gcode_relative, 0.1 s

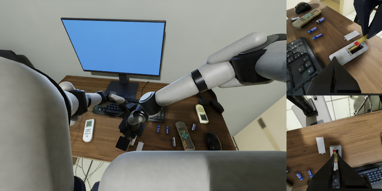R 305 125 65, -12 17 -98, 34 93 12, 9. L 403 106 31, -56 -56 -62, -69 72 -3, 0. Base. Camera 63 61 597, 70 1 -72, 0 -100 -1

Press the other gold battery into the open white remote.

T1 G91 G1 X0.5 Y1.6 Z-2.4 A0.0 B0.0 C0.0 S3.3
T2 G91 G1 X0.2 Y-0.6 Z0.0
